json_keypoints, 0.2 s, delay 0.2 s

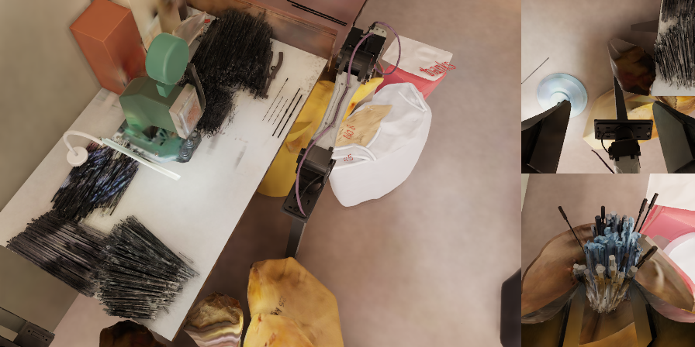R 43 -893 -91, 15 -85 -50, -99 -10 -13, 46. L 272 356 321, 47 0 -88, 0 -100 0, 87. Camera -101 194 1121, 19 -39 -90, -89 -45 0
{"right": {"points": [25.5, -790.5, -30.8, 76.0, -889.4, -87.0, 10.9, -895.9, -95.3]}, "left": {"points": [215.3, 355.5, 427.0, 272.0, 302.2, 321.2, 272.3, 409.0, 321.5]}}

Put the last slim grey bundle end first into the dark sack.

{"right": {"points": [28.5, -799.0, -42.7, 54.5, -901.7, -99.9, 34.7, -903.4, -102.3]}, "left": {"points": [215.1, 355.5, 427.2, 271.8, 301.9, 321.4, 272.2, 408.9, 321.6]}}
